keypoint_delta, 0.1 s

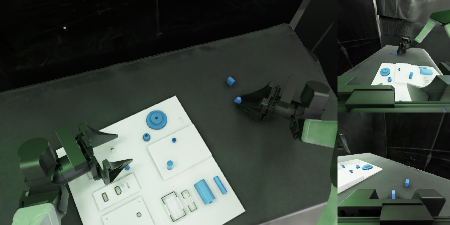R 236 762 394, -88 15 45, 46 0 89, 31. L -111 673 214, 83 17 54, 55 -3 -84, 73. Camera 772, 1 90 43, 100 -1 0

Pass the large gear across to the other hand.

R500497499500497503495496495 L500500500502500496497500504
